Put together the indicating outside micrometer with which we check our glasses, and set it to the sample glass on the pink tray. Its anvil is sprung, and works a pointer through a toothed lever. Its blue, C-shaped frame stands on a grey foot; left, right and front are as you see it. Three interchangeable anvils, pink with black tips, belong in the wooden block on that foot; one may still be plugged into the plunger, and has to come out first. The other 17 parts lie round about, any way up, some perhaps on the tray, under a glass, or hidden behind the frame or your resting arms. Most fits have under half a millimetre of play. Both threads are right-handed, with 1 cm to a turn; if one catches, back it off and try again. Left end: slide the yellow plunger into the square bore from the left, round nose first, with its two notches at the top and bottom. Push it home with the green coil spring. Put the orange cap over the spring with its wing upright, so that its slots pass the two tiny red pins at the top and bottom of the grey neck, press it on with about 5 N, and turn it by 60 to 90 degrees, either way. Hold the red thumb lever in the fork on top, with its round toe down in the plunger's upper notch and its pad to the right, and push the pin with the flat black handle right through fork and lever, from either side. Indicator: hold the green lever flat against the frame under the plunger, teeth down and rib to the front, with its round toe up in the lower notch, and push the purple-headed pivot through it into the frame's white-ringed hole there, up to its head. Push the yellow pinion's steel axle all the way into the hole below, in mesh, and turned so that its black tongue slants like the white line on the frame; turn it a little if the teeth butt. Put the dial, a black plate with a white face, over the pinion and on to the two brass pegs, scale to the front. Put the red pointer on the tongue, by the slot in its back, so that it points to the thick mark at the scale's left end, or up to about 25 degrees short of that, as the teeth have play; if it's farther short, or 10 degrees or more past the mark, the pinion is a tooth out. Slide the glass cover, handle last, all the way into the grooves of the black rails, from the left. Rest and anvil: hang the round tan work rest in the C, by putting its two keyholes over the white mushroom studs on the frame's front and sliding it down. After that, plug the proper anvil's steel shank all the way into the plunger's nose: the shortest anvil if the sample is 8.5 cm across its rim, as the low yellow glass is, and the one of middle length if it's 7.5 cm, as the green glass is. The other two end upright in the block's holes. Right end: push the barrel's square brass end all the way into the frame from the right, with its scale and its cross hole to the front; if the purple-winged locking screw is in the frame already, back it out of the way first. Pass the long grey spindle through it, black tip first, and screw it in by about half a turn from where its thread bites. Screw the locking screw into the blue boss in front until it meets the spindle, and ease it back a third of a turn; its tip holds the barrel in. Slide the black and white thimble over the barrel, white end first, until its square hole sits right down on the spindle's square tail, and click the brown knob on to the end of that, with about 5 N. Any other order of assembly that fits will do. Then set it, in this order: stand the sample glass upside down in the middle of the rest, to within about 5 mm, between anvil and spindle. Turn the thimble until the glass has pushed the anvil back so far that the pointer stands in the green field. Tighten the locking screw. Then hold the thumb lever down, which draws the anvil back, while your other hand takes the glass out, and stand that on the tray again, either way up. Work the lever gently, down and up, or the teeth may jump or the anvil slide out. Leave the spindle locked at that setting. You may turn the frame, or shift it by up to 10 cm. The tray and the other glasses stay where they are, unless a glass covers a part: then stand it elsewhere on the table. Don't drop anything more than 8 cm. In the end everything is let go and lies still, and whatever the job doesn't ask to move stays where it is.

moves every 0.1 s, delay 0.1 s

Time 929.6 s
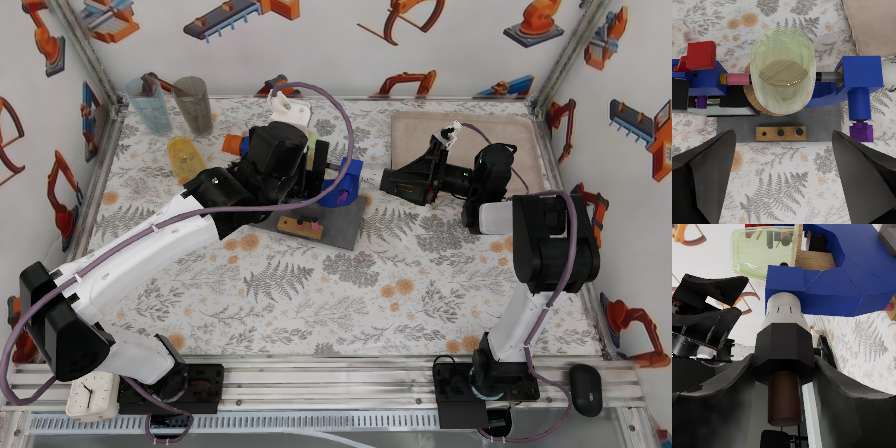C560 R534689382403501525500600498043 L490670376523551583597499474078

R501501499492499502490
R501501498496499501490
R500502498
R500502498
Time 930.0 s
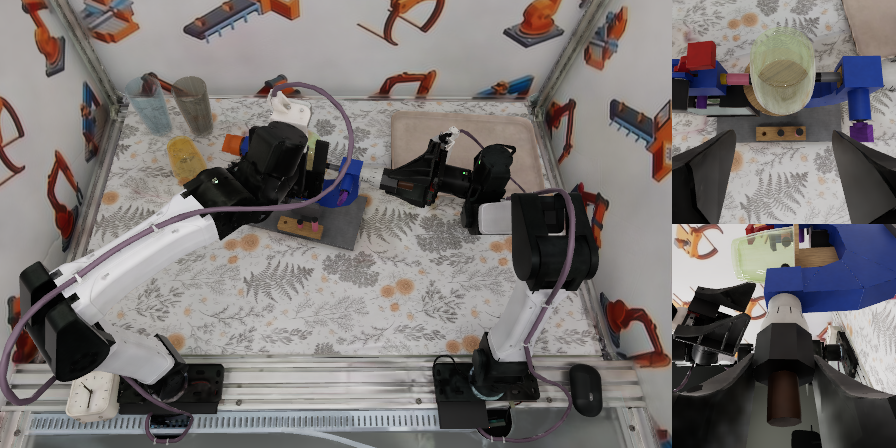C560 R534689382403501525498600491043 L490670376523551583597499474078

R501502498
R500502498
R500502498
R500502499
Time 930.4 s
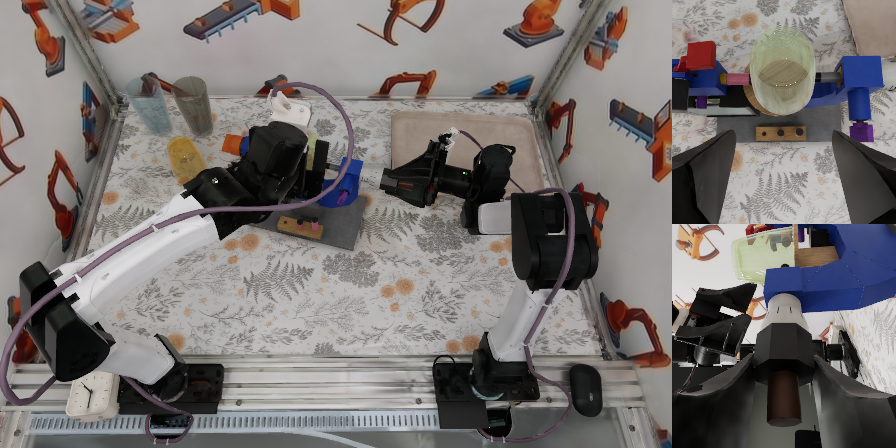C560 R534689382403501525498600491043 L490670376523551583597499474078

hold
hold
hold
hold
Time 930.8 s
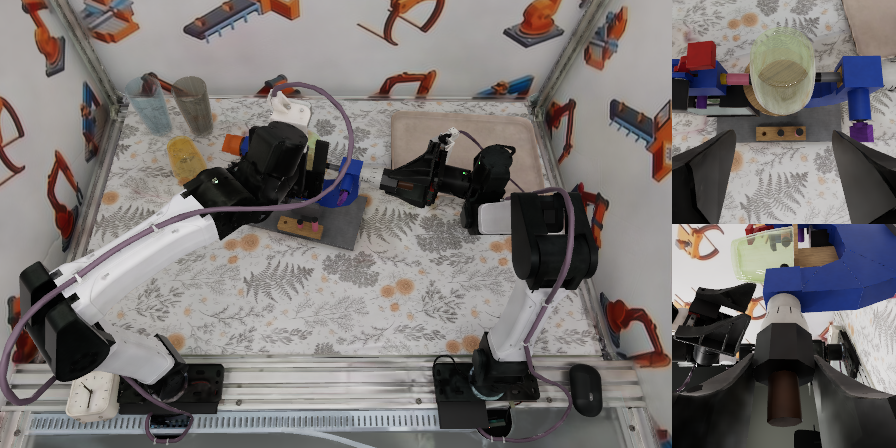C560 R534689382403500525498600491043 L490670376523551583597499474078

R501501499500500500517
R501501499500500500517
R500501500500500500516
R500500500
hold
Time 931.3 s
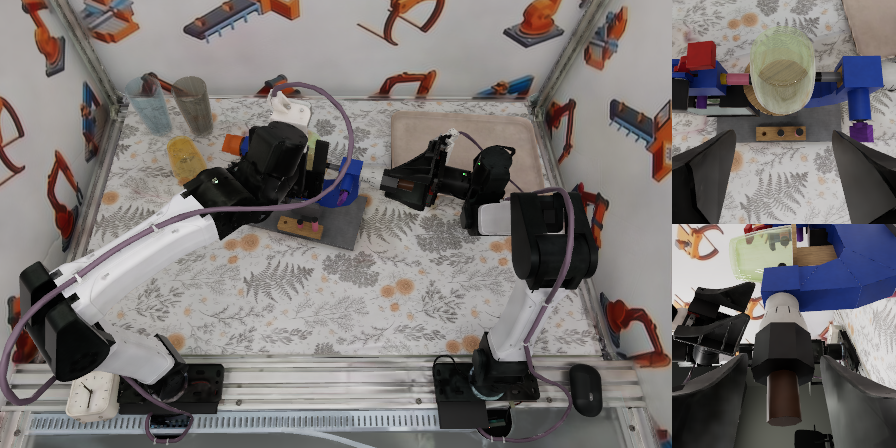C560 R534689382403501525498600490059 L490670376523551583597499474078

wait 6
R503499498501499500500
R505499496501498500500
R514499494
R520500493
R524500494
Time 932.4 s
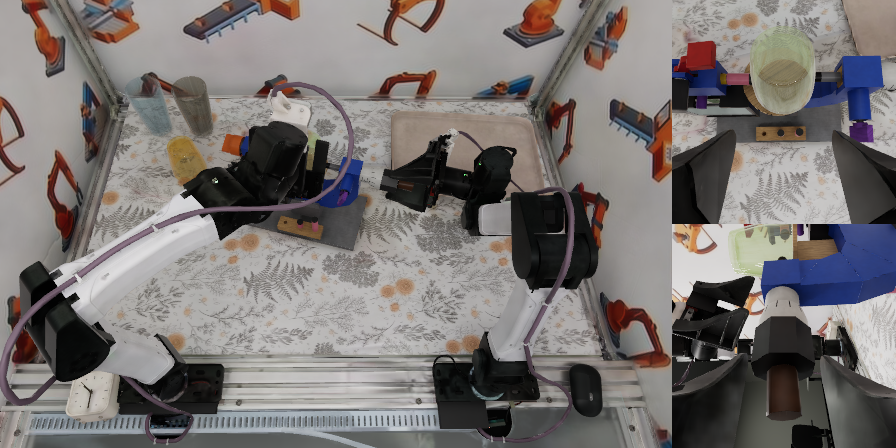C560 R536690381403500523498600492059 L490670376523551583597499474078

R519500495506500498500
R513500495513499496500
R508500496521500494500
R506499498525501493500
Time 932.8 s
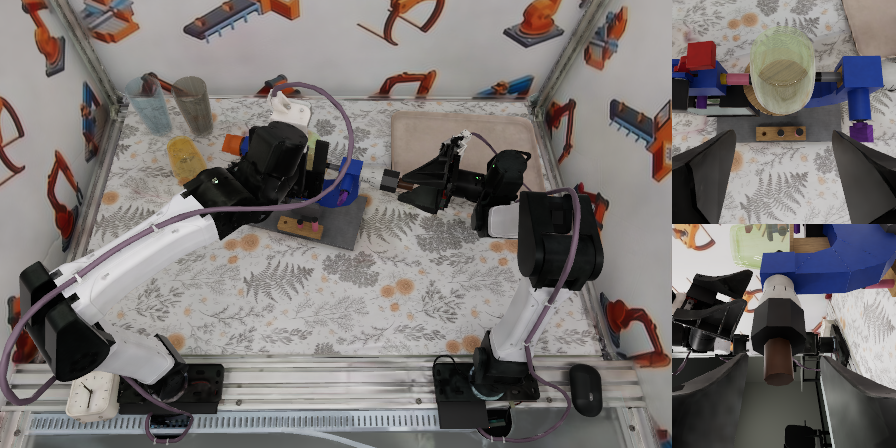C560 R540691380403501523500600498059 L490670376523551583597499474078

R505497499527501493520
R504495499528501492520
R503493499529501492513
R503493499530501492500
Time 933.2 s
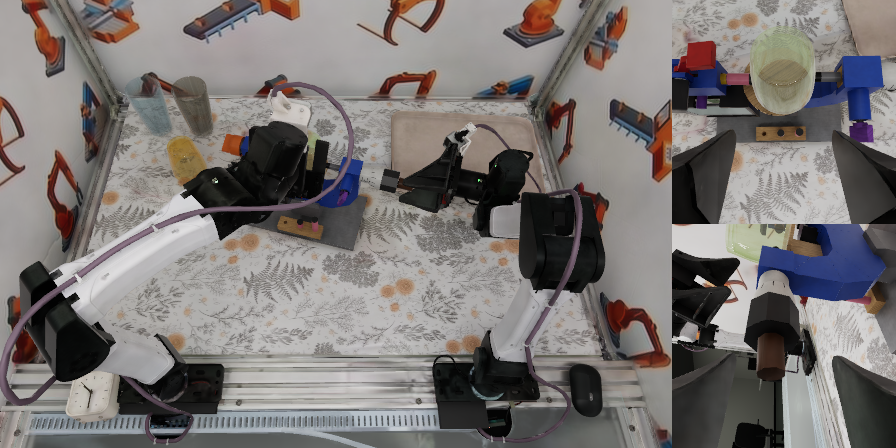C560 R541692380403501523506597522079 L490670376523551583597499474078

R503494500530501492500
R503495500529501492500
R502495500529501492500
R502494500529501492500
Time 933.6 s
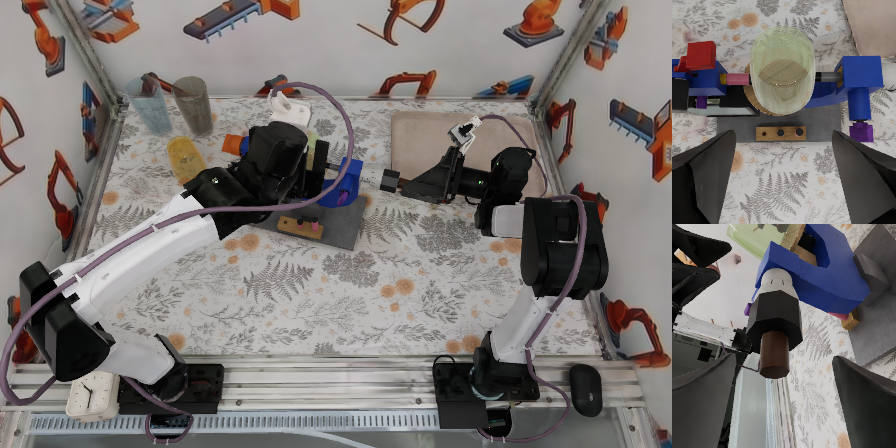C560 R541692380403501524513587548079 L490670376523551583597499474078

R502495500529501492500
R502495499529501492500
R501495499529501492500
R501495499529501492500
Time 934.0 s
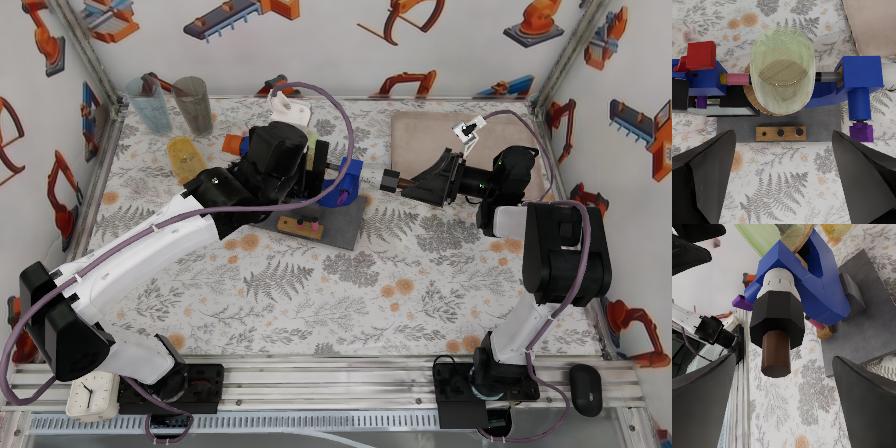C560 R542691381403501524518569570079 L490670376523551583597499474078

R500495500529501492500
R500495500529502492500
R500495500529502492500
R500495500529502492500
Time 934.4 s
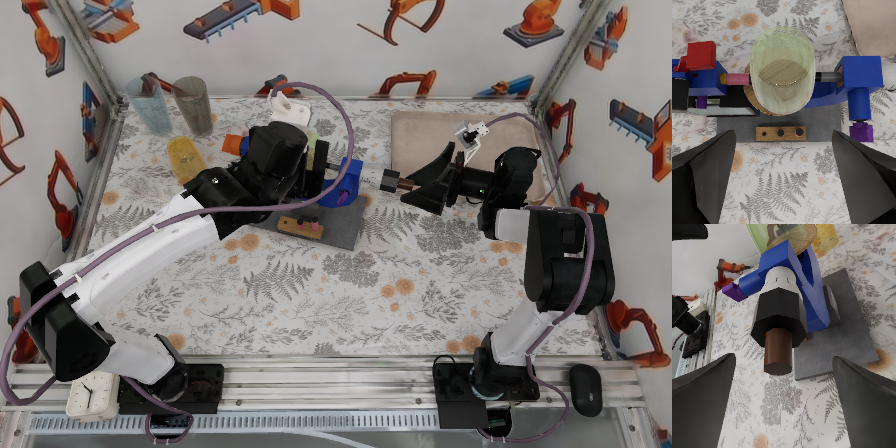C560 R542691381403501525523545586079 L490670376523551583597499474078

R500495501529501492500
R499495501529501492500
R499494500529501492500
R498494499529501492500
